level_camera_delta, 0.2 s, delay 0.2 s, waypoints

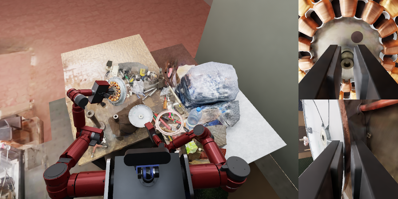R -21 1226 517, -39 52 76, 28 86 -44, 7. L -260 909 635, 57 65 50, -49 76 -42, 11. Camera 1315, 0 85 53, 100 0 0

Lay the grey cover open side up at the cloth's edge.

R484513383496473503493 L500500500500500500489
